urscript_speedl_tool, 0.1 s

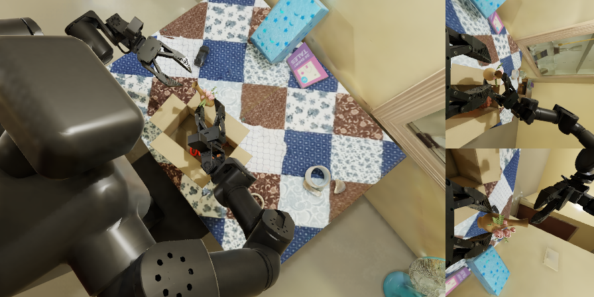R -50 886 345, -10 17 98, 90 -41 16, 46. L -122 805 393, 80 34 -49, -53 3 -85, 51. Camera 1087, 0 98 19, 100 0 0

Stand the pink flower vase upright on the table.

speedl(in_tool([0.000, 0.000, 0.000, 0.00, 0.00, 0.00]), a=5) # right
rq_move(254) # right
speedl(in_tool([-0.001, 0.000, 0.101, 0.00, 0.00, 0.00]), a=5) # left
rq_move(120) # left
